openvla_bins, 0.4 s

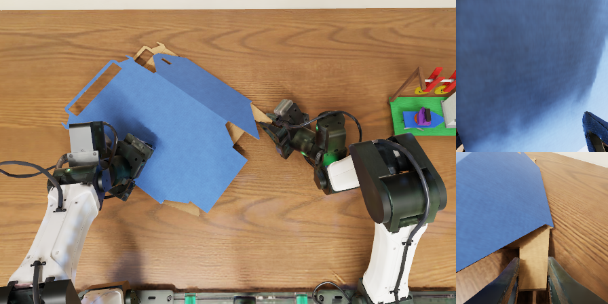R 95 -75 935, -73 -44 52, 63 -74 25, 24. L -191 25 847, 29 -12 95, 50 -83 -26, 83. Camera 883, 0 -32 -95

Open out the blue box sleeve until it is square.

129 128 128 128 128 128 0 128 128 128 129 129 129 229
